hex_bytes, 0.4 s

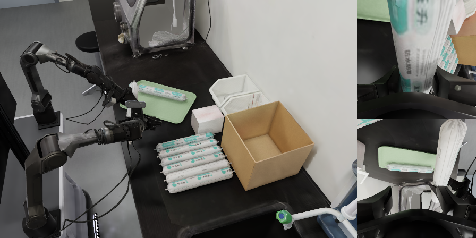R -146 821 828, 3 57 82, -100 -2 5, 67. L -209 870 983, 71 70 -11, 64 -70 -32, 40. Camera 1039, 0 70 71, 100 0 0

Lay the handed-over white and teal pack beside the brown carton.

7BD89A8487B77F07673AD7B47F67F67F97E588EB23
